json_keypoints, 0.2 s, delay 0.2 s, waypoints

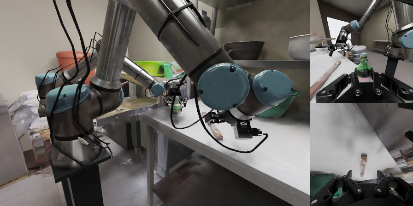R 483 -564 126, 54 54 -64, -71 71 1, 87. L 471 -335 135, -67 -67 -31, -71 71 1, 45. Camera -78 -794 378, 63 72 -29, 75 -66 0
{"right": {"points": [418.5, -629.1, 203.0, 521.0, -601.6, 125.6, 445.2, -525.9, 126.2]}, "left": {"points": [551.8, -254.1, 171.9, 447.8, -311.8, 135.5, 494.2, -358.0, 134.9]}}

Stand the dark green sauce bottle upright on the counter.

{"right": {"points": [417.8, -628.3, 202.9, 520.7, -601.8, 125.6, 445.5, -525.4, 126.0]}, "left": {"points": [551.1, -253.5, 143.9, 462.0, -326.0, 107.2, 479.6, -343.4, 107.2]}}
